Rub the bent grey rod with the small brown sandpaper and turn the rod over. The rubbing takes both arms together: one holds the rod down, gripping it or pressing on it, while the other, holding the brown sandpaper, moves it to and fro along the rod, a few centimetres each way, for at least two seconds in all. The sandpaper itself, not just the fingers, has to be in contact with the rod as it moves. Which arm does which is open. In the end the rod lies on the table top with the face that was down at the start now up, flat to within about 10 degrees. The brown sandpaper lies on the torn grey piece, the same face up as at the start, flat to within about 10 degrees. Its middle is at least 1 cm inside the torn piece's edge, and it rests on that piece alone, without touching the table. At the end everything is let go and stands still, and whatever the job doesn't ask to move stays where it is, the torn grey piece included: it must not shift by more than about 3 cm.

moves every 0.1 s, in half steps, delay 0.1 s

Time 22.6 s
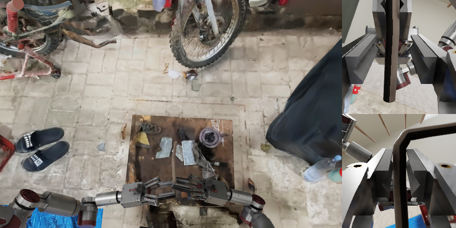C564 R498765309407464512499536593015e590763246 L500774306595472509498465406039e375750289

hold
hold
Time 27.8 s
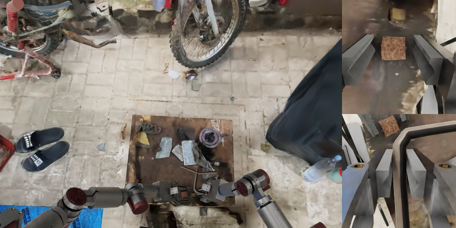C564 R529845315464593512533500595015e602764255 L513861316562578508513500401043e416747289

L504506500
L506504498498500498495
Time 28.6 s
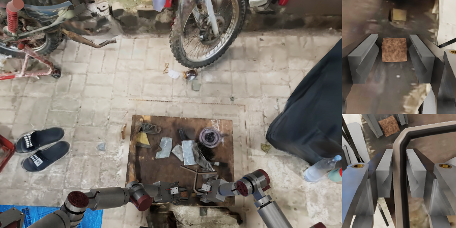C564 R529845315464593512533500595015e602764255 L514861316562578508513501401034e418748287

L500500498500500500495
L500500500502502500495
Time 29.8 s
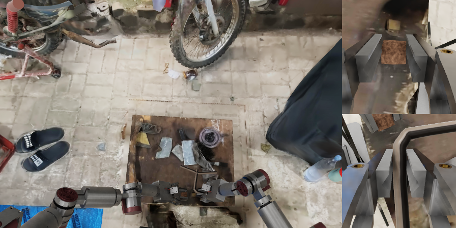C564 R529845315464593512533500595015e602764255 L512854315563577508516497401027e405750289

L392474600508446502500e413550419
L387488595504444500500e441540417
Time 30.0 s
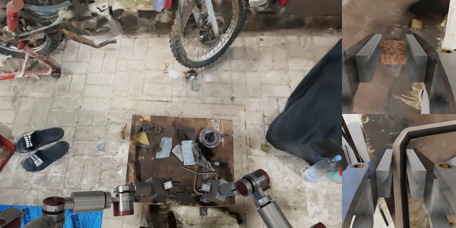C564 R529845315464593512533500595015e602764255 L507850322562577517527499404027e398754285

L400494576502448500500
L412496569500450500500
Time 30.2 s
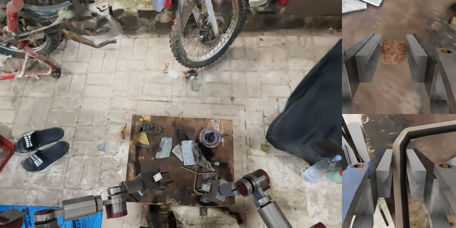C564 R529845315464593512533500595015e602764255 L491848336555576534552501415027e390759274

L420492571502452498500
L450502571502464498500
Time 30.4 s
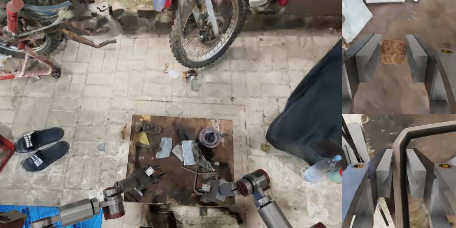C564 R529845315464593512533500595015e602764255 L484848342549576542565501424027e389761270

L478512573500478500500
L508514572500490500500
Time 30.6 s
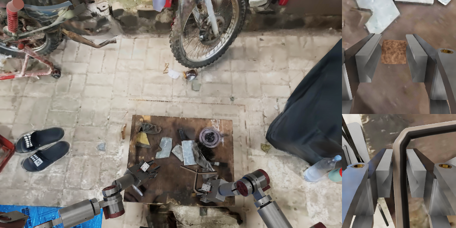C564 R529845315464593512533500595015e602764255 L476849351542576550576500435027e392762268

L528516569
L529510552
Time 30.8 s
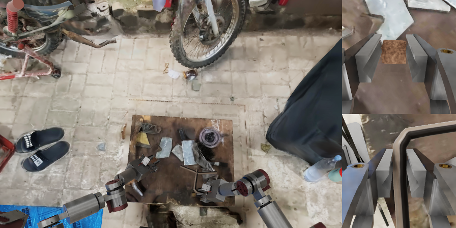C564 R529845315464593512533500595015e602764255 L477852359540576551578501437027e397760272

L524502537
L515500519
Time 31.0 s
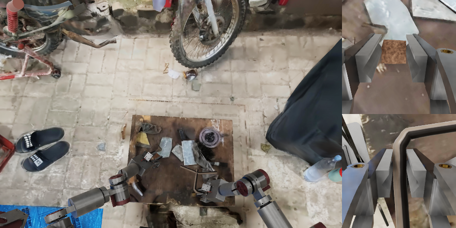C564 R529845315464593512533500595015e602764255 L479853363540576551578501438027e402758276

L508496508
hold
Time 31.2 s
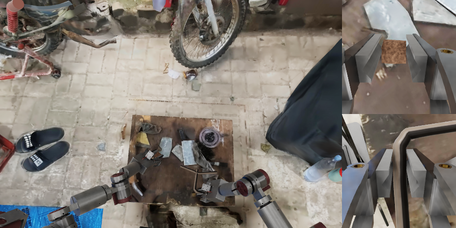C564 R529845315464593512533500595015e602764255 L480853365540576551578501438027e404757278

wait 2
R474510501 L504506504
R450522505 L506512508
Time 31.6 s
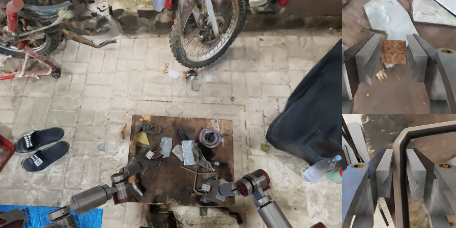C564 R528846315464593512533500595015e601764255 L480853365540576551578500438027e404757278

R420528509 L511510509
R403534514 L511510511
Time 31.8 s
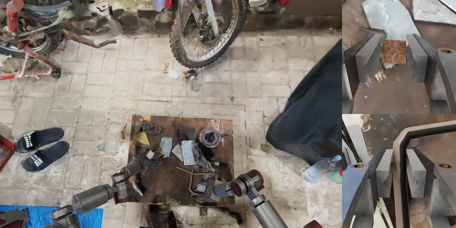C564 R522849315464593512533500594015e596763257 L481855366540576551578500438027e407756279

R404530511 L509510510
R412522509 L508508508
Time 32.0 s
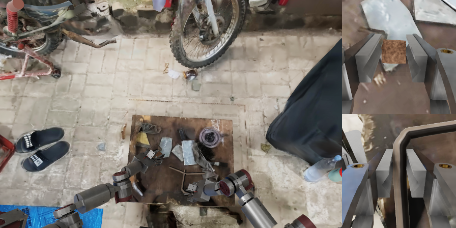C564 R515852316464593512533501594015e590762259 L481856366540576551578500438027e409755280

R424518506 L506506504
R432514506 L506504502
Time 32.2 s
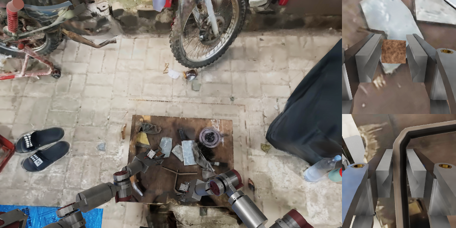C564 R504856317464593512533501594015e581758263 L482857367540576551578500438027e412754280

R452512505 L504506502
R466506504 L504506502
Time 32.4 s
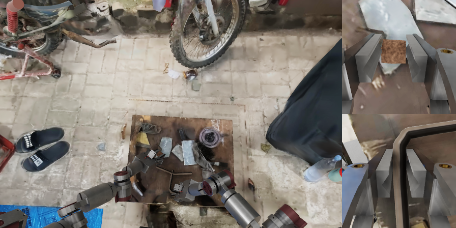C564 R498858317464593512533501594015e575755266 L482858367540576551578500438027e413753281

R482510503 L504504502
R490510503 L502502500
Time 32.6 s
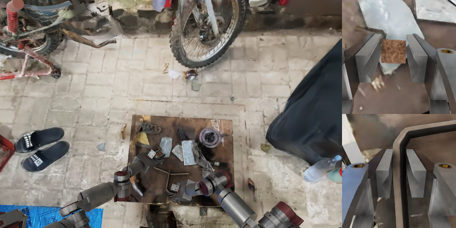C564 R496860318464593512532500595015e572753267 L483859367540576551578500438027e414753281

R494506500
hold
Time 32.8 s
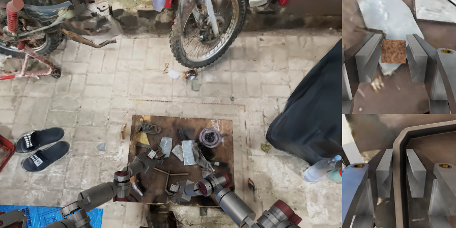C564 R495861318464593512532500595015e571752268 L483859368540576551578500438027e415753281

hold
hold
